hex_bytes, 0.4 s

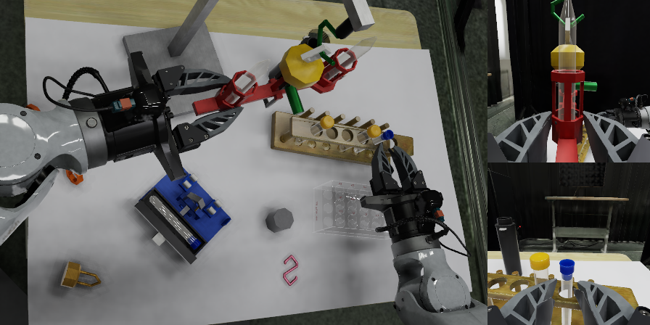R 582 816 277, -11 17 98, 99 -1 11, 23. L 224 624 256, 93 0 37, 37 0 -93, 29. Camera 924, 35 90 26, 93 -37 0

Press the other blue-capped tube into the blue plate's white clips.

7FB7FF8CE800800800B20800800800800800800FE4
